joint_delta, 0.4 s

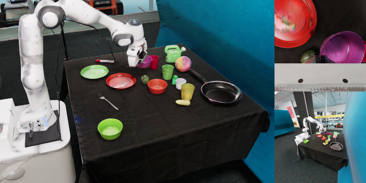R joints 2 10 0 -117 14 137 82, 612 47 135, 15 17 -97, 67 71 23, 2. Camera 168 -1248 850, 26 78 -57, 95 -32 -1

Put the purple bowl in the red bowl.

R478478464498485494588498
